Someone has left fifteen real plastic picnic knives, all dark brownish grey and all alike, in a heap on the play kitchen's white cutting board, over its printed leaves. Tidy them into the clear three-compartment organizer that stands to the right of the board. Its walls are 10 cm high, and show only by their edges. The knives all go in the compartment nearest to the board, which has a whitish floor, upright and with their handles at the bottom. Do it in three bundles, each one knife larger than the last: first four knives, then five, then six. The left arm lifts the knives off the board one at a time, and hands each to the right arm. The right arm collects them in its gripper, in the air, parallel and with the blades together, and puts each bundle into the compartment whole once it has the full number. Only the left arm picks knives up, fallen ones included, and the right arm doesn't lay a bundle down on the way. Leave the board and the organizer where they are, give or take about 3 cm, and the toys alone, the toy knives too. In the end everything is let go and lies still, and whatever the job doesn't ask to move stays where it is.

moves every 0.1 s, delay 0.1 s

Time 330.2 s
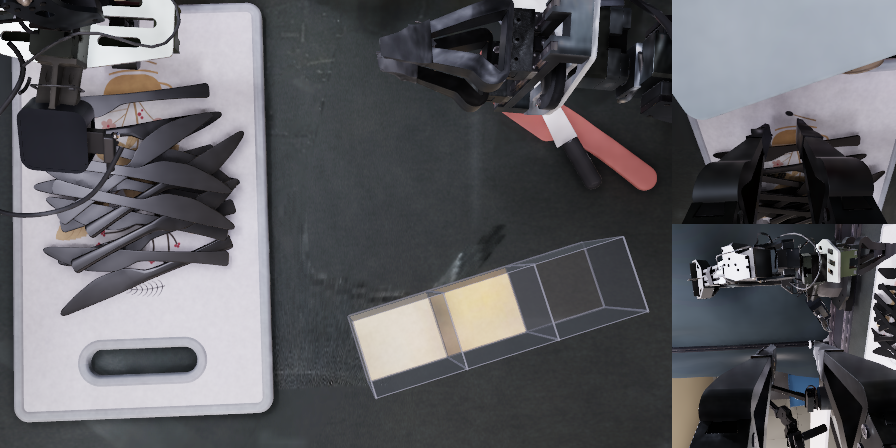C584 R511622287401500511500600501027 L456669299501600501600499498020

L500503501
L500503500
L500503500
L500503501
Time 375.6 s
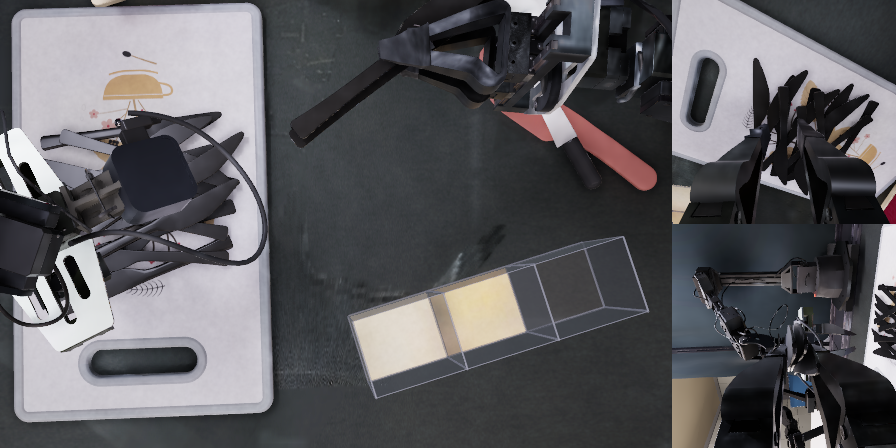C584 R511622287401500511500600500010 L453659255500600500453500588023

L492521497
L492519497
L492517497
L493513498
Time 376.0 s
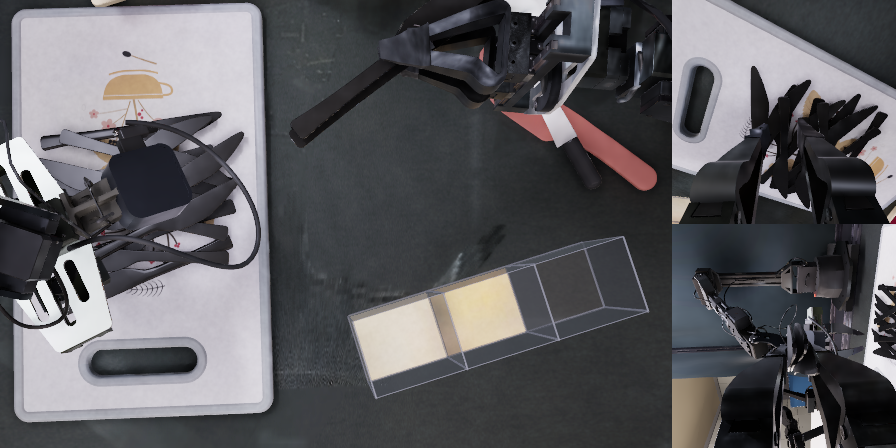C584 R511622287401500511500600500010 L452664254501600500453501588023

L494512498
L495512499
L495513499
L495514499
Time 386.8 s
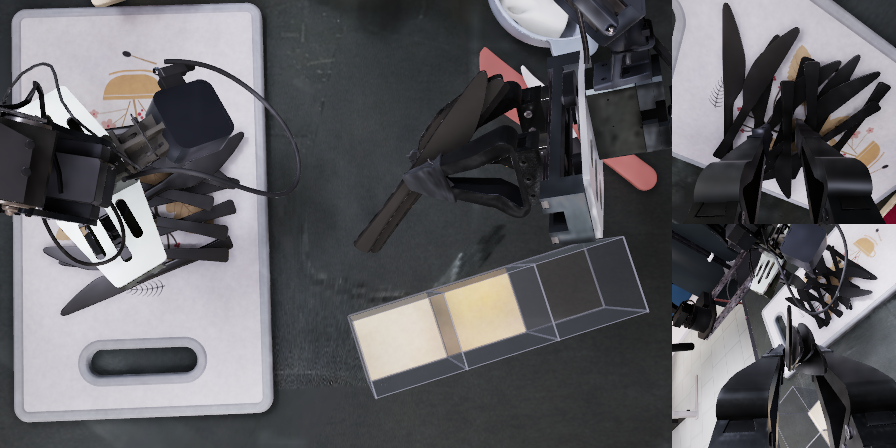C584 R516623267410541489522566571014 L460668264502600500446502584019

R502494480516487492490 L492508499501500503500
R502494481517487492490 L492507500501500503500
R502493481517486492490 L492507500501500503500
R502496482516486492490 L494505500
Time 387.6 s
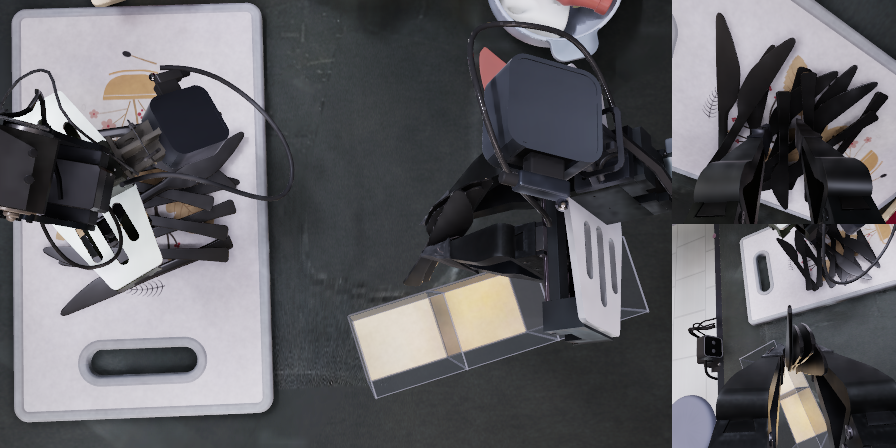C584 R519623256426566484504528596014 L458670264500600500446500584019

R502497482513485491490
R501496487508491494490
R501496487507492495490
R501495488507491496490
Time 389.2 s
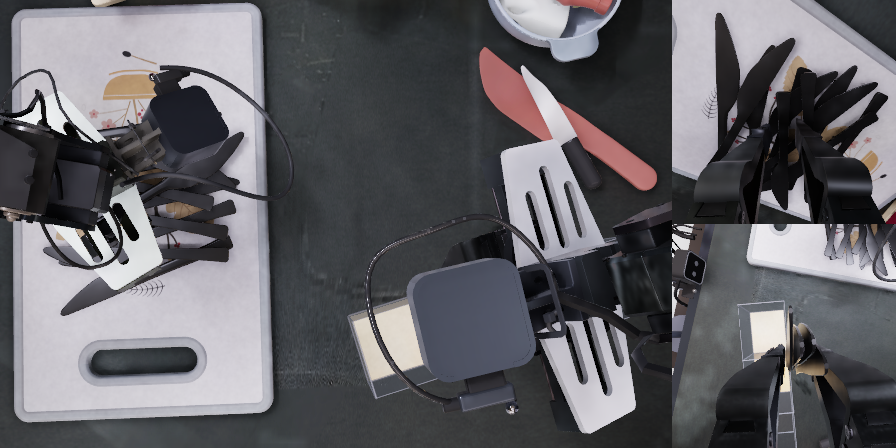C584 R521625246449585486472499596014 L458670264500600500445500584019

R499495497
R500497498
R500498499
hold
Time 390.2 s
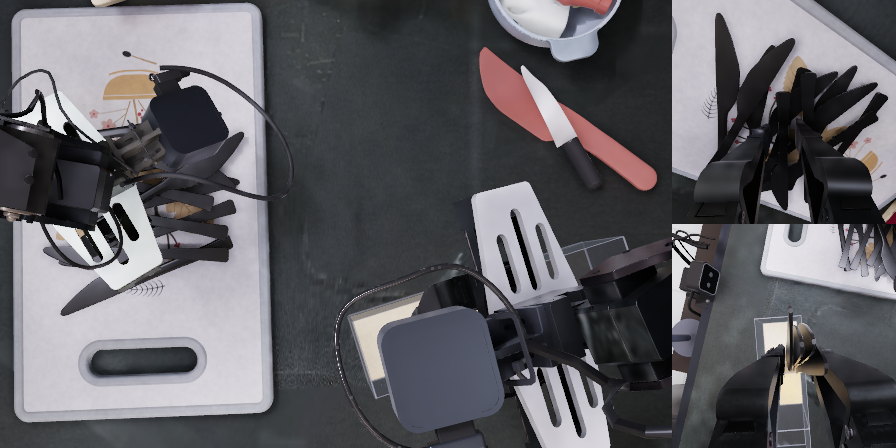C584 R517627239449584484471500596014 L458670264500600500445500584019

R492535490
R498538496
R502540501
R503531502
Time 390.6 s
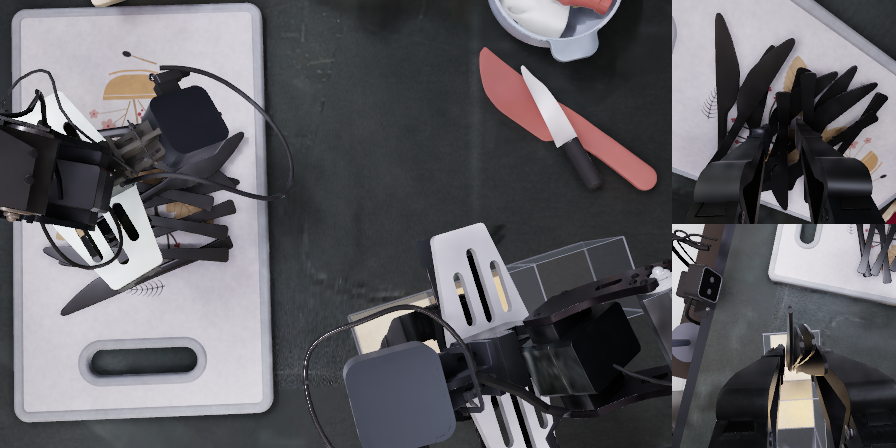C584 R514638235448584483470500595014 L458670264500600500445500584019

R503526502
R504524502
R504522502
R504520502
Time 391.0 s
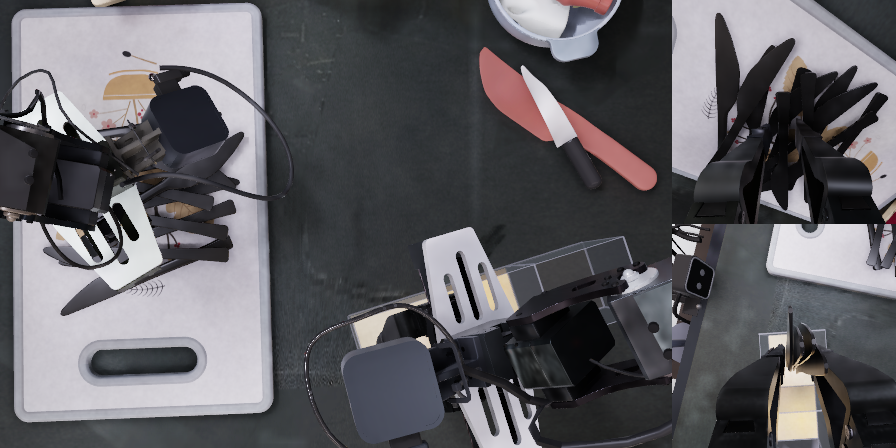C584 R514645235448583483470500595014 L458670264500600500445500584019

R504516502
R504515502
R504514502
R504514503
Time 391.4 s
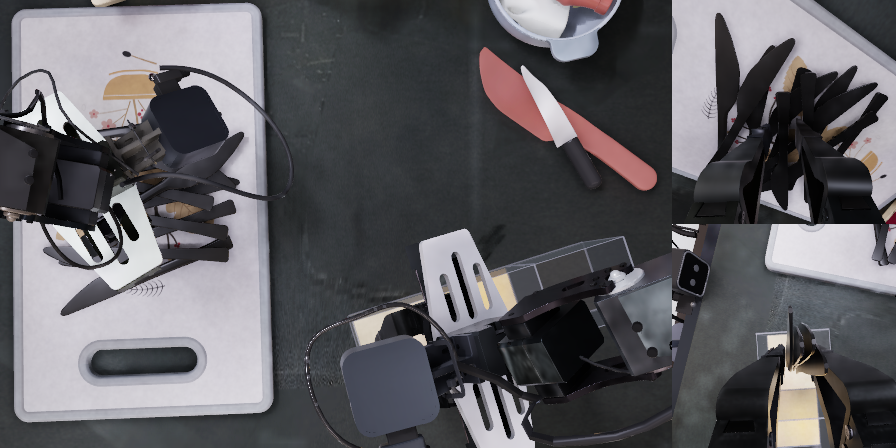C584 R514649235448583483470500595014 L458670264500600500445500584019

R505514502
R505513503
R504510503
R505508502
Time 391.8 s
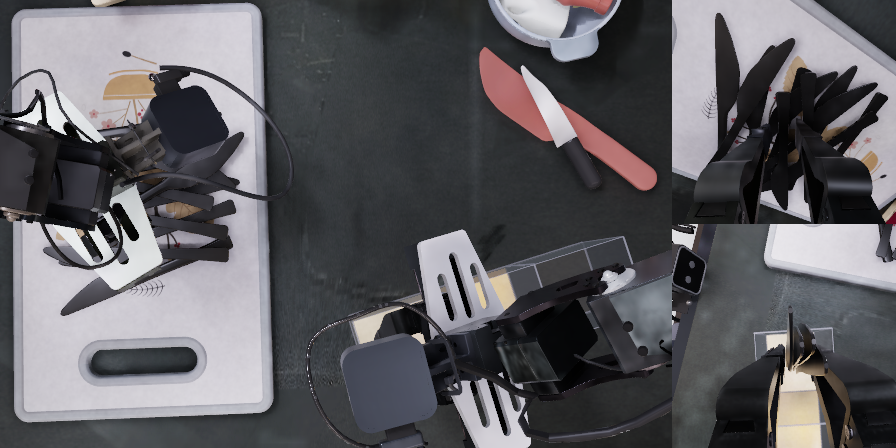C584 R514652235448583483470500595014 L458670264500600500445500584019

R504506503
R504506502
R504506502
R503504502
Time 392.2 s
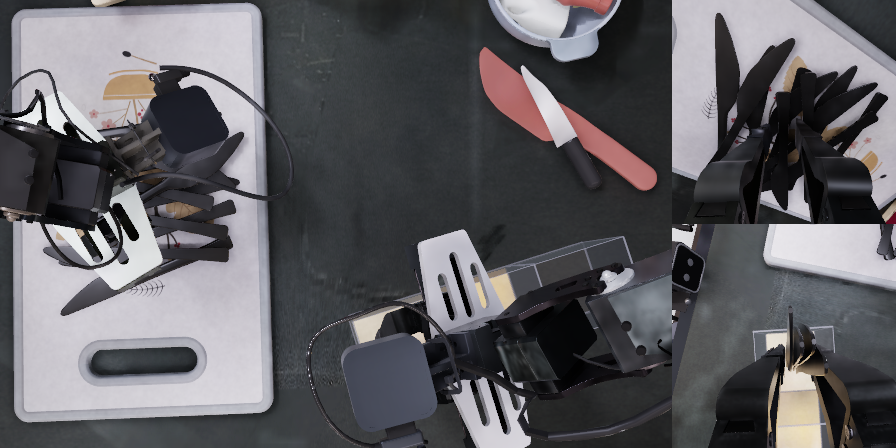C584 R514652235448584483470500595014 L458670264500600500445500584019

R502503501
R501502501
hold
hold
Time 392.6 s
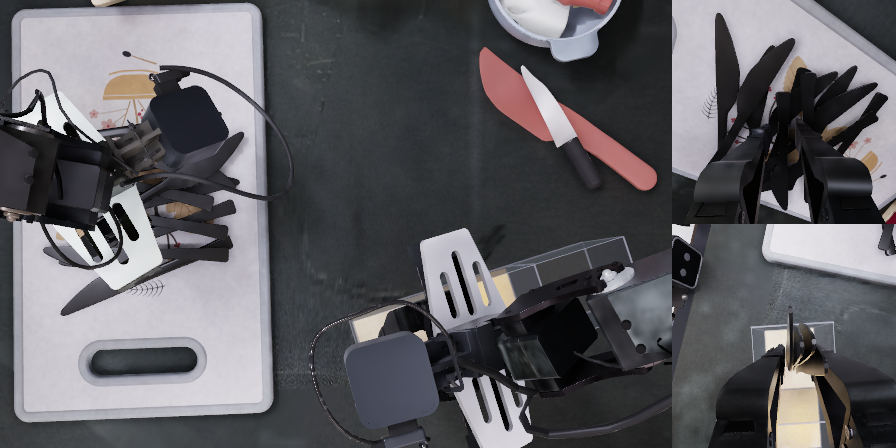C584 R515653235448584484470500595014 L458670264500600500445500584019

hold
R500500500500500500514
R500500500500500500508
R500500500500500500506
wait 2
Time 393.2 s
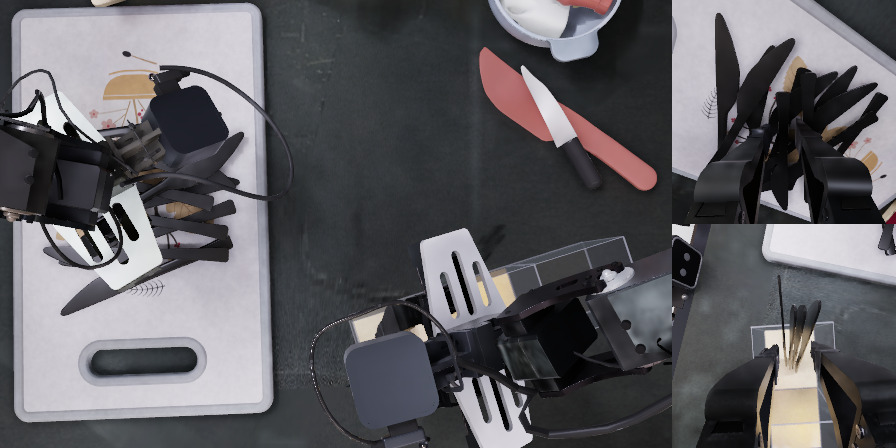C584 R515653235448584484470500595022 L458670264500600500445500584019

hold
R504493502
R508486503
R515472505
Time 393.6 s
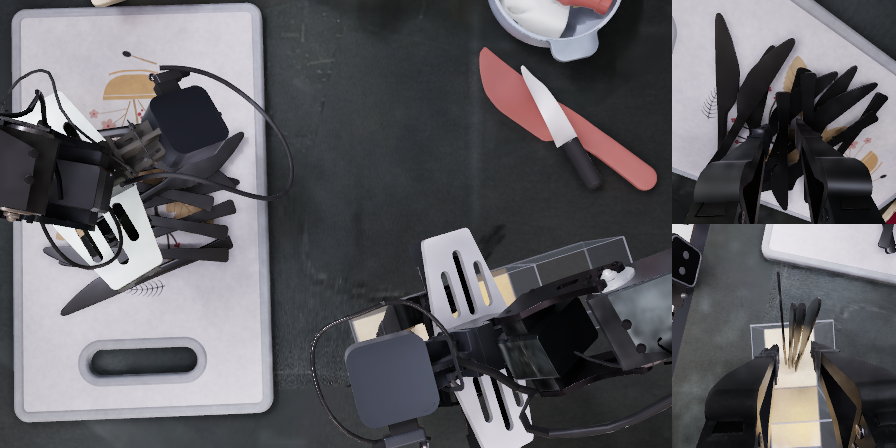C584 R516653236449585484470500595022 L458670264500600500445500584019

R519460505499500501500
R516461504492504505500
R512468502487508509500
R508473502484510511500
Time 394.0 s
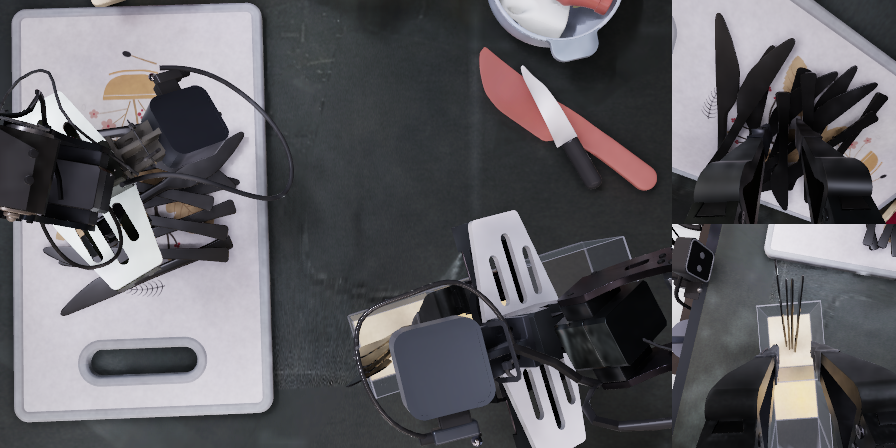C584 R521642237446582481473504596022 L458670264500600500445500584019

R505474502483511512500
R502474504482511512500
R501475506482511511500
R499478512482512510504
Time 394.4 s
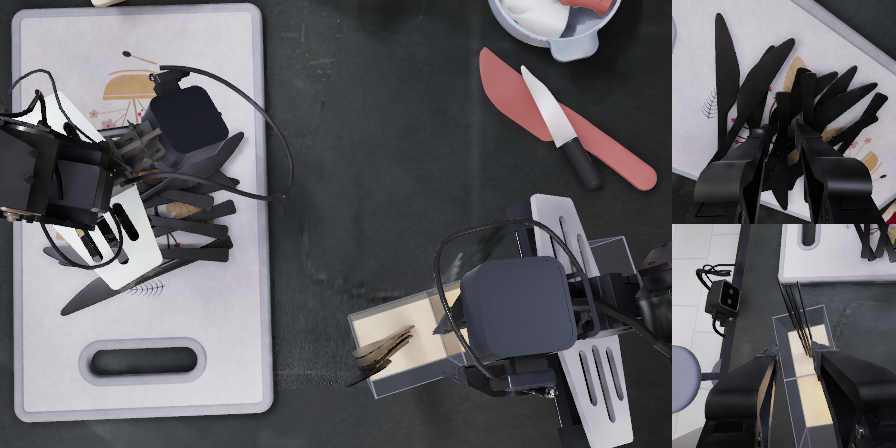C584 R523634237433569473484522596022 L458670264500600500445500584019

R497480516483514509500
R496484520483515508500
R495487522484514508500
R493490525484514508500
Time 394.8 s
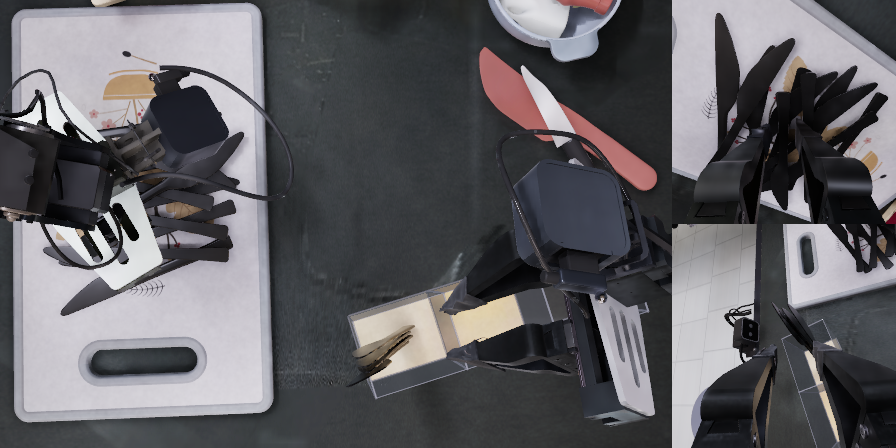C584 R523627242422556471497543590025 L458670264500600500445500584019

R493492526484514508500
R493494527485515507500
R493495527484515507500
R492496527483516506500
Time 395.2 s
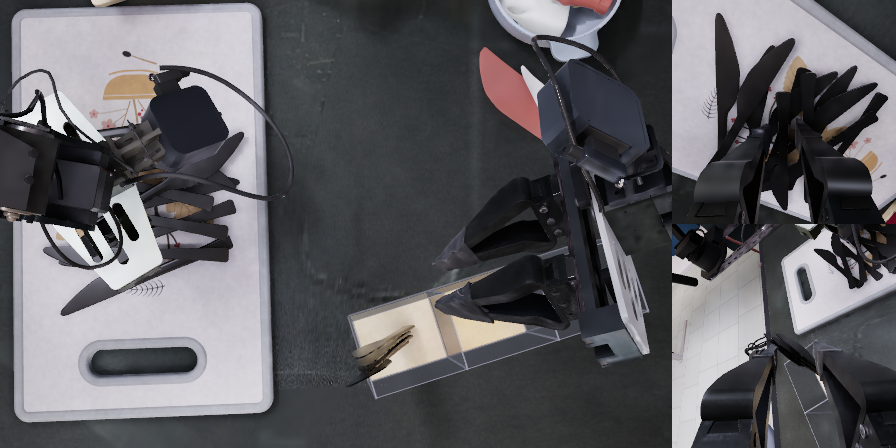C584 R521625250414543474506560579025 L458670264500600500445500584019

R492496528483516506500
R492498529483515506500
R492499530483514507500
R492500529484513507500
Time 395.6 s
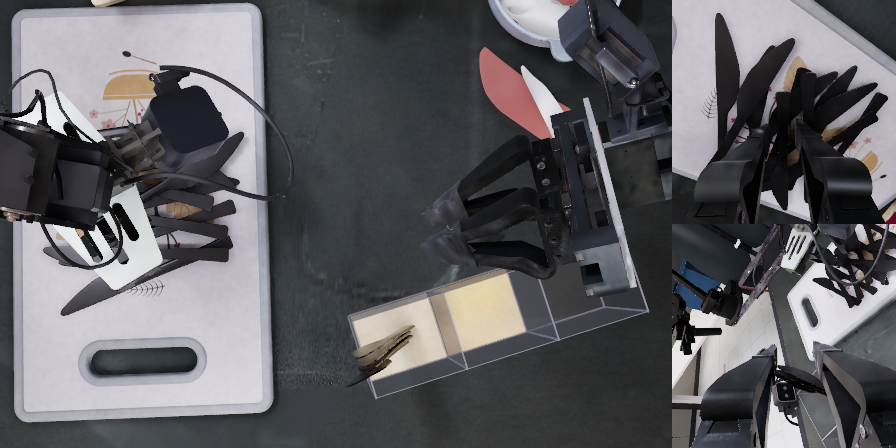C584 R518623259407532482515578561025 L458670264500600500445500584019

R493500529484513507500
R493501529484513507500
R493501530484513507500
R492501531484512507500
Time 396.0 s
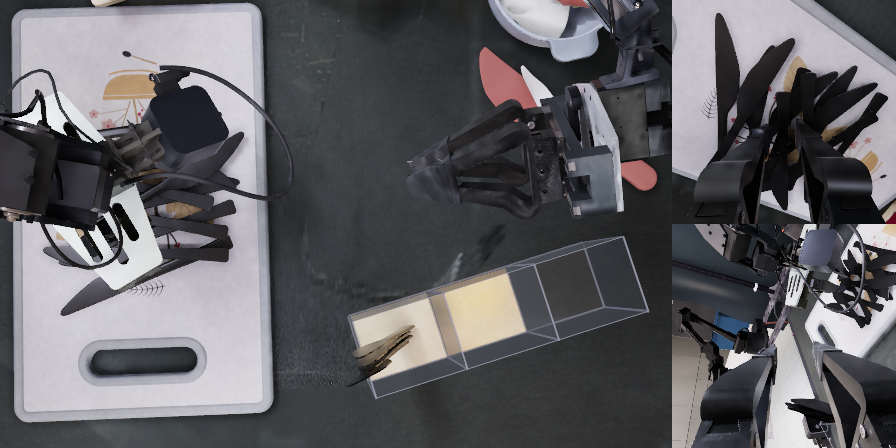C584 R516622268402520491515591540025 L458670264500600500445500584019

R493501531483512508500
R495502522490508505500
R496502519492507505500
R496502518492506504500
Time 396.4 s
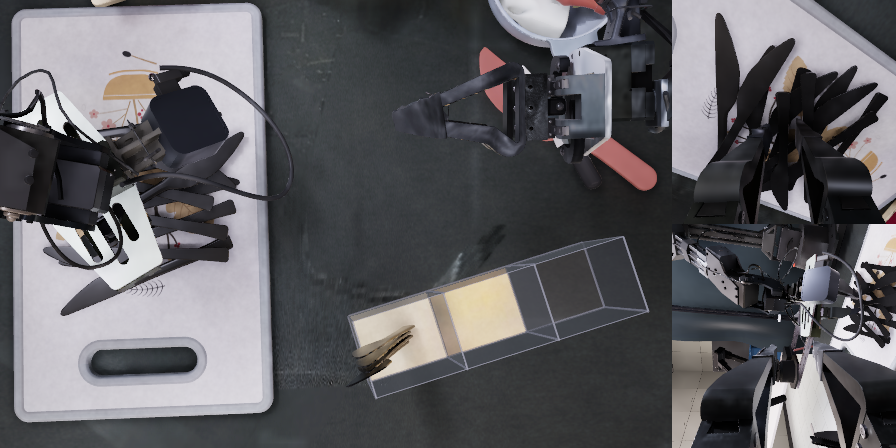C584 R514621276401510500510597520025 L458670264500600500445500584019

R496502520491507505500
R497503516494505503500
R498503513496504502500
R498502512496504502500
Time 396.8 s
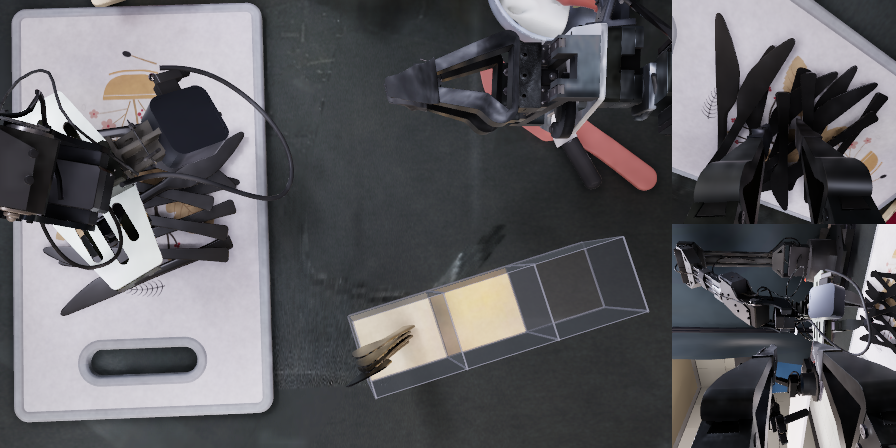C584 R512621281400505505505599509025 L458670264500600500445500584019

R498502512496504502500
R498502512496504503500
R498502513497504503500
R498503513497504502500
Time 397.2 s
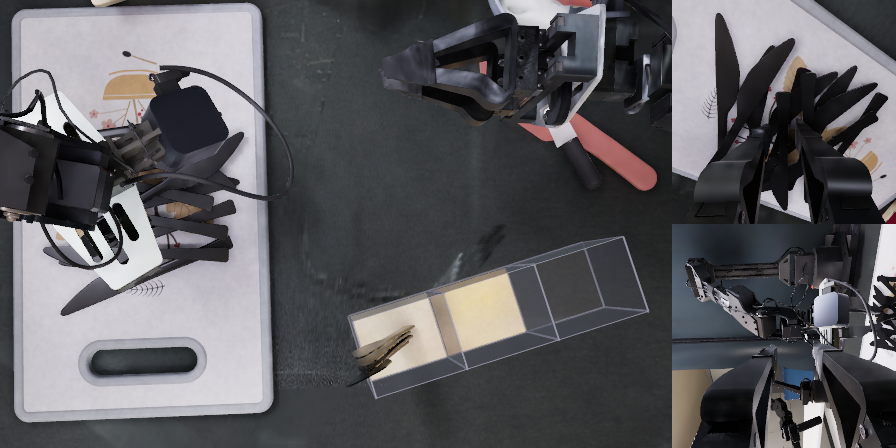C584 R512621284400501509502600502025 L458670264500600500445500584019

R499503510498503501500
R499504507
R499502505
R500503504
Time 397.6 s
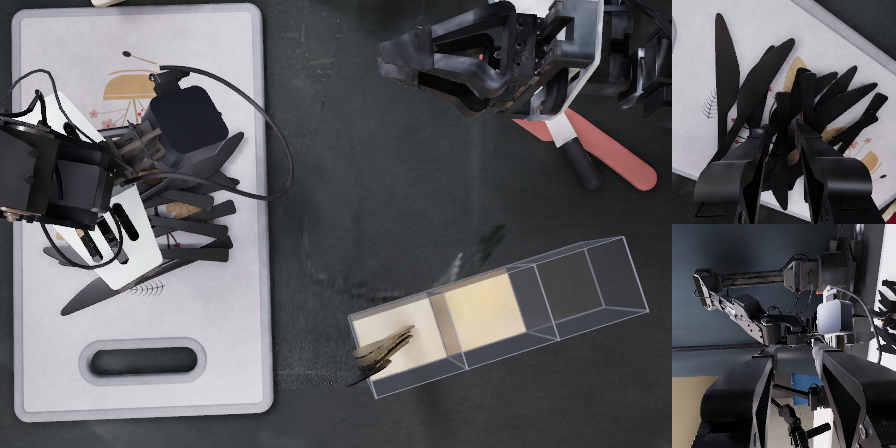C584 R511621286401500511500600499025 L458670264500600500445500584019

R500502504
R499502504
R499502503
R500502502
hold
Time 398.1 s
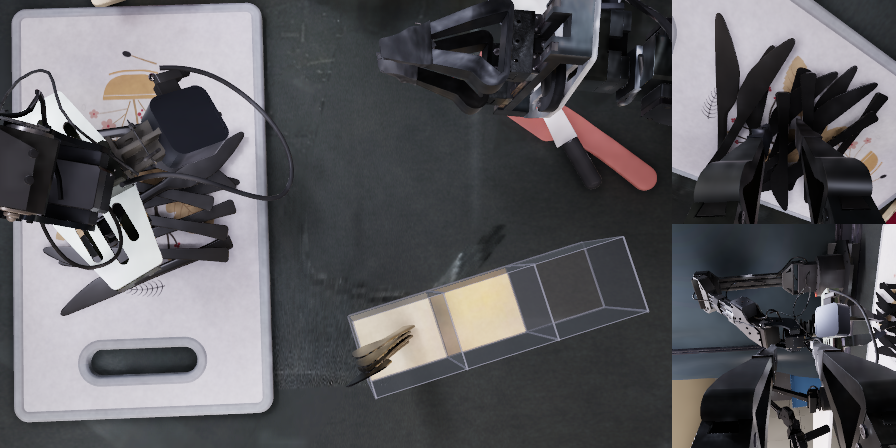C584 R511621286401500512500600499025 L458670264500600500445500584019

hold
hold
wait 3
L500504500
L500510500
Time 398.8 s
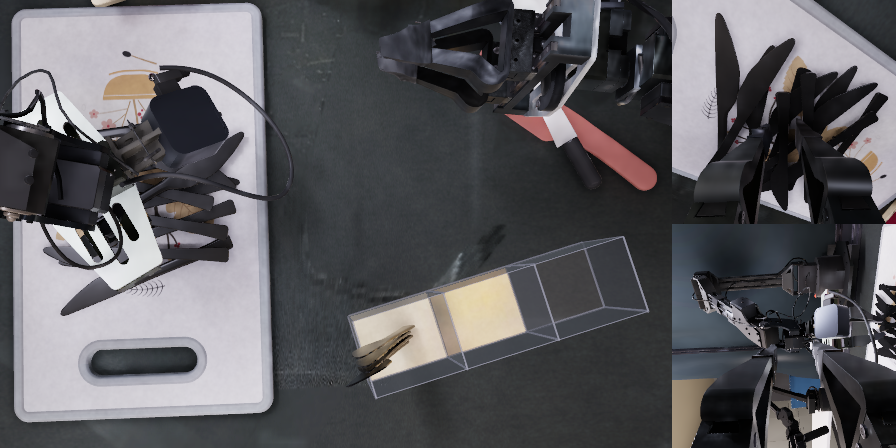C584 R511621287401500512500600500025 L458670264500600500445500584019

L500509500
L499505500
L498502500500501500488
L498502500500501500488
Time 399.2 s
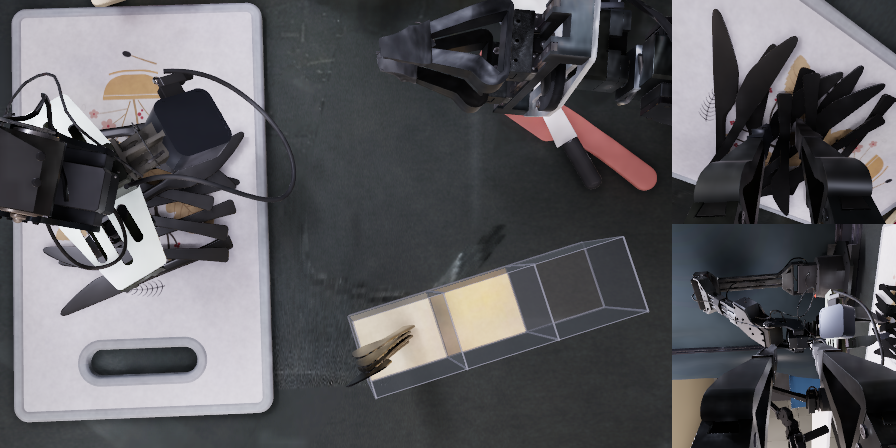C584 R511621287401500512500600500025 L458672264500600500445500584016

L498501501500500501494
hold
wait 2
L499494500
L499487500
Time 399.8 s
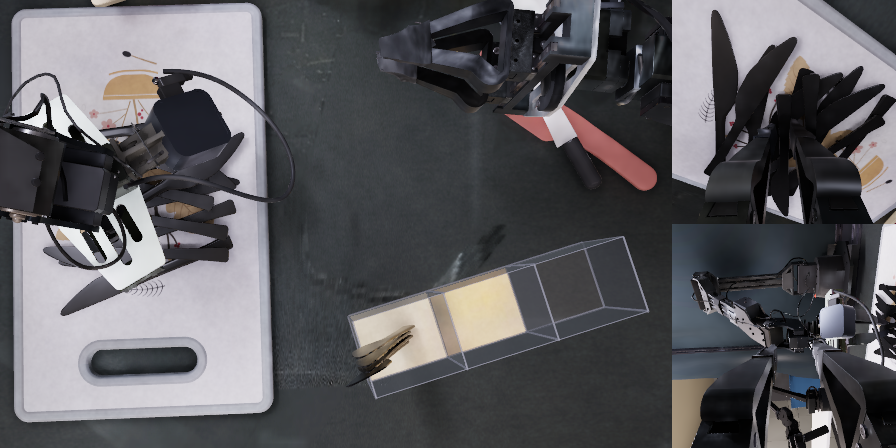C584 R511622287401500512500600500025 L458672264500600500446500584010

L504473501
L511461502500498498500
L524450505500497497500
L534443509500496497500
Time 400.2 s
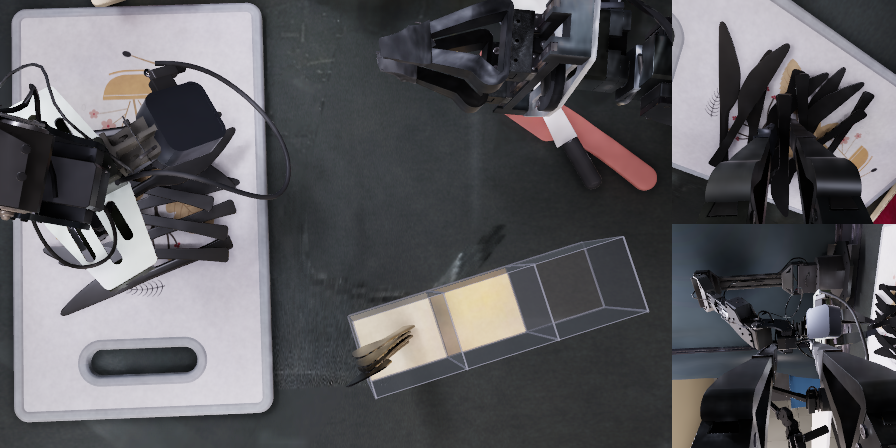C584 R511622287401500512500600500025 L457664264497600501445498584010

L541441515500496497500
L543442519500496497500
L541443522500496497500
L538443523500496498500
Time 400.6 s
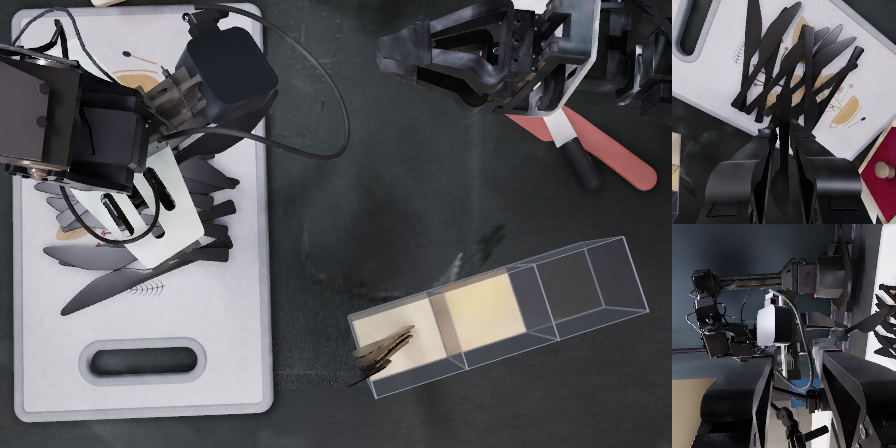C584 R511622287401500512500600500025 L469646268498600500442499582010

L533445523500496498500
L528447523500496498500
L522455520500496497500
L518461518500496497500
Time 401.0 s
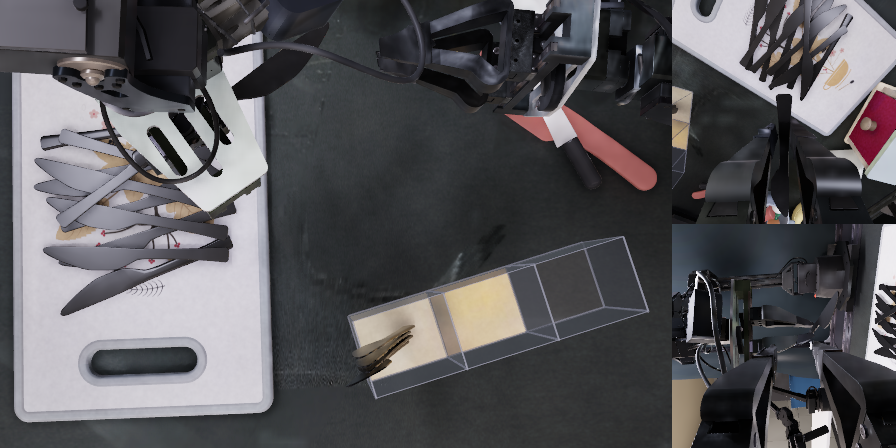C584 R511622287401500512500600500025 L478630275498600500439499580010

L512475512501497498500
L508485507
L505490504
L505491503500499497500
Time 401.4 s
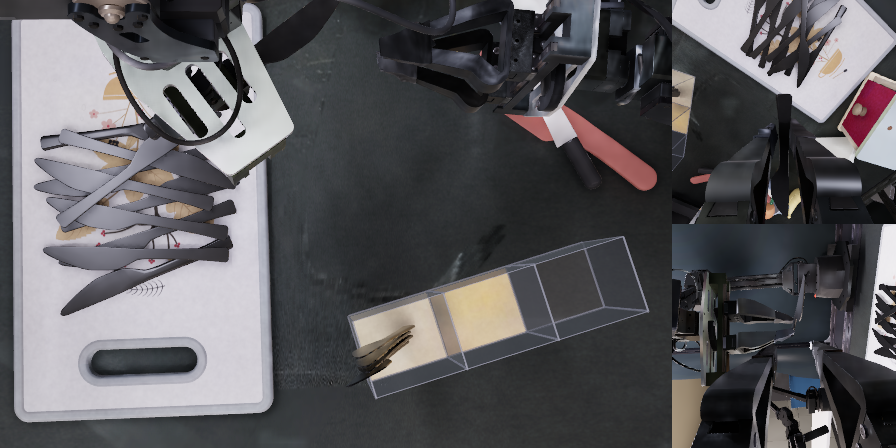C584 R511622287401500512500600500025 L481624278497600500438498578010

L504492503500499497500
L503494503
L502495502
L501497501
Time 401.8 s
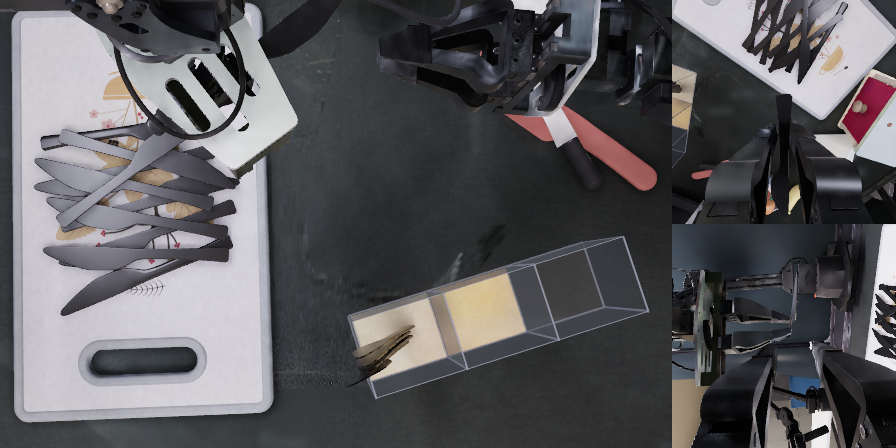C584 R511622287401500512500600500025 L482622279499600500437499578010

L501498500
L500498500
L500498500
L500498500
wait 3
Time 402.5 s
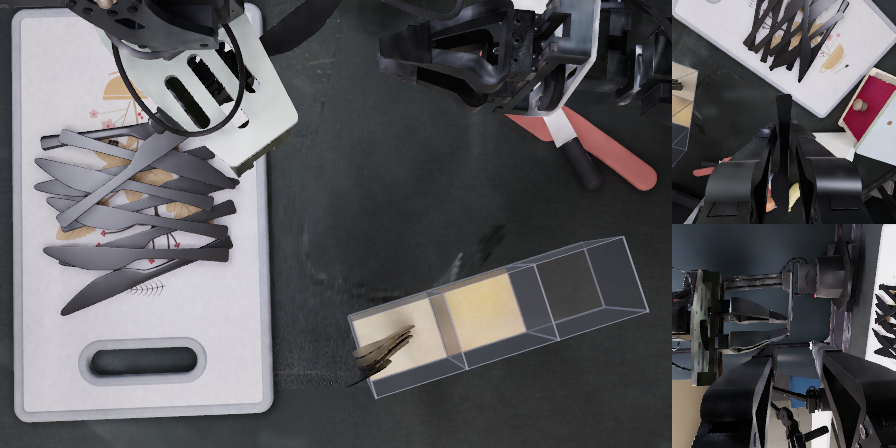C584 R511622287401500512500600500025 L482622279499600500437500578010

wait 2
L508500500
L517500500
L529503500
L537505500
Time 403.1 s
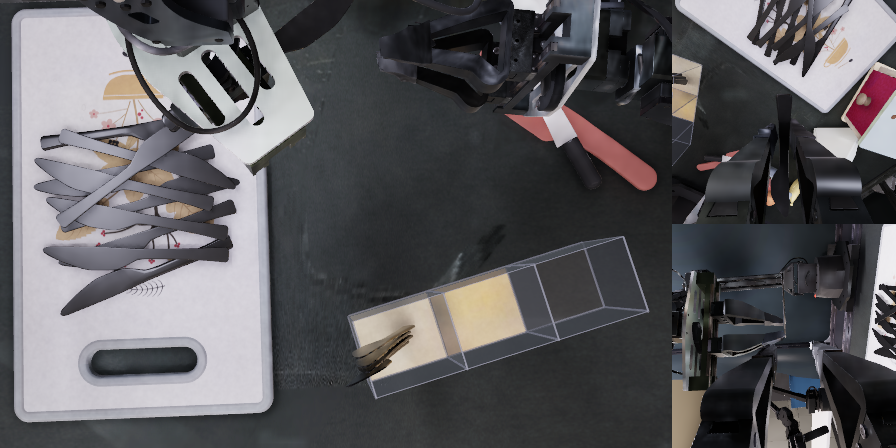C584 R511622287401500512500600500025 L486620279501600500437500578010

L540505500
L537504500
L533504500
L525504499
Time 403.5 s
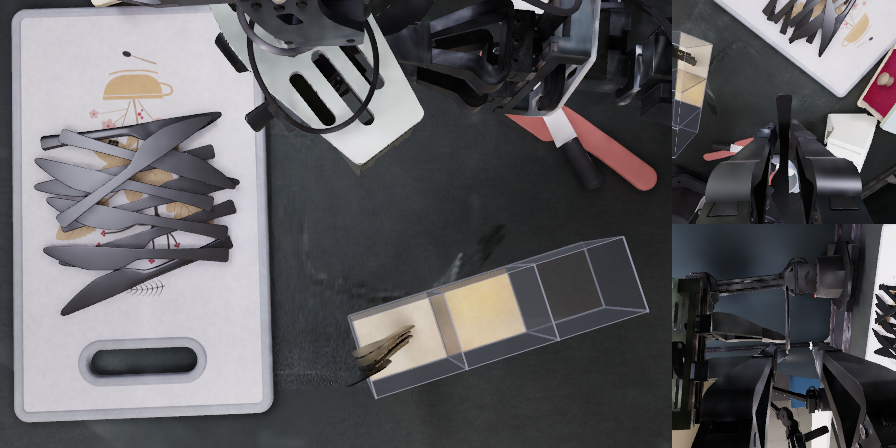C584 R511622287401500512500600500025 L499621279501600500437500578010

L517504499
R500499500500500500475 L509503499
R500499500500500500475 L504503499
R500499499500500500487 L501503499
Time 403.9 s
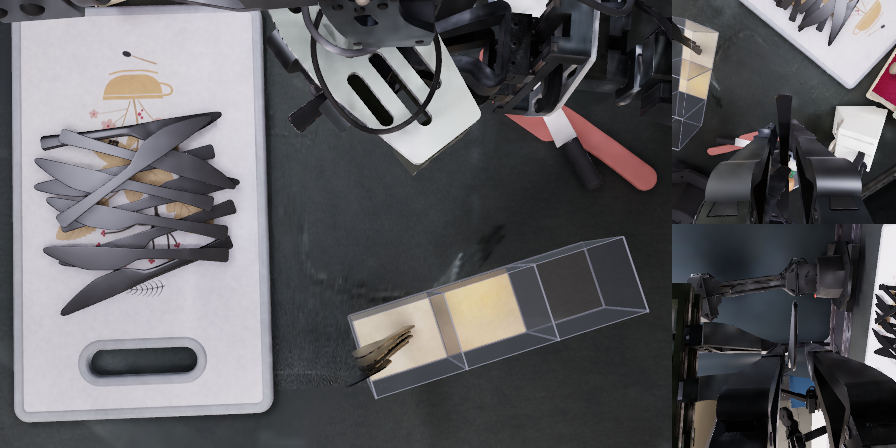C584 R511621287401500512500600500008 L505621279500600500437500577010

hold
hold
hold
L501501500500500500513
L501501500500501500513
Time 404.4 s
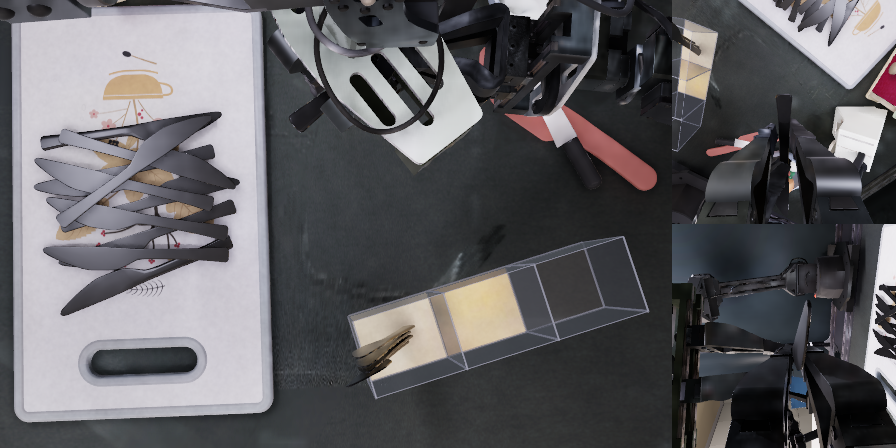C584 R511621287401500512500600500003 L505621279500600500437500577011

L501501499500501500510
hold
hold
hold
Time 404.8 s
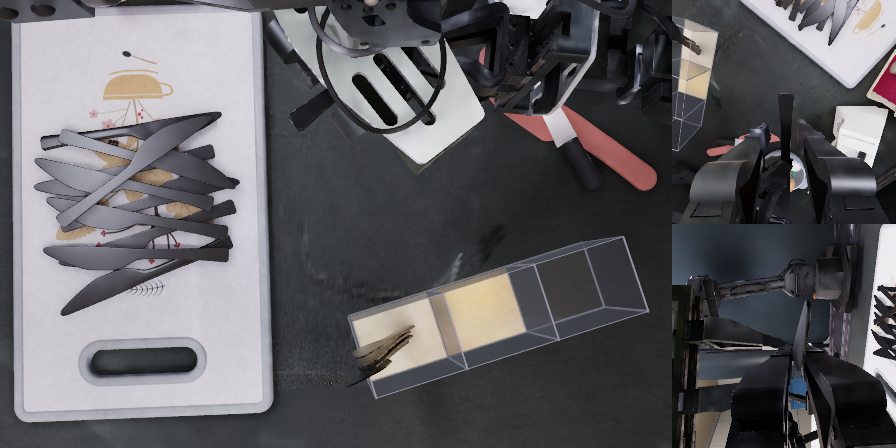C584 R511622287401501512501600500003 L505622280500600500437500578023

hold
L497495498
L495489497
L483486493
L473485490
L464495488
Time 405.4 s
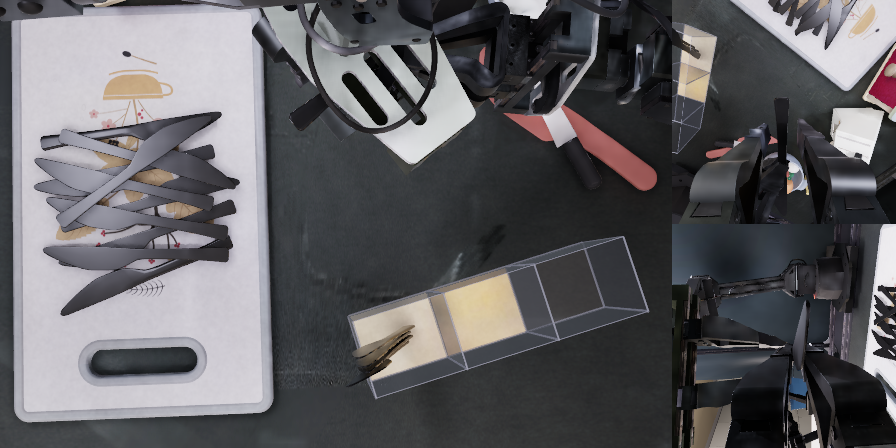C584 R511622287401501512501600500003 L502620279499600500437499578023

L461507488
L463515490
L464520491
L464523491
